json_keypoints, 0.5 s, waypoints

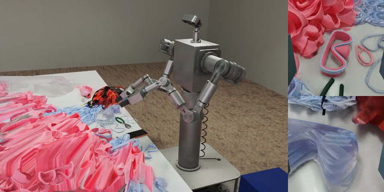R 434 -352 121, 63 -41 -66, -55 -83 -1, 64. L 514 73 258, 73 -44 -53, -52 -86 -1, 59. Camera 938 1617 883, -32 -88 -34, -94 34 0
{"right": {"points": [359.0, -303.0, 201.0, 457.5, -317.0, 121.9, 411.2, -386.8, 120.9]}, "left": {"points": [426.3, 124.9, 321.1, 493.6, 38.7, 257.8, 534.4, 106.5, 258.3]}}

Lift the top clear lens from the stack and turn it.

{"right": {"points": [365.2, -309.0, 154.6, 463.2, -323.2, 74.6, 416.2, -393.5, 74.2]}, "left": {"points": [425.2, 123.6, 323.4, 492.3, 37.2, 259.8, 533.7, 105.8, 260.8]}}
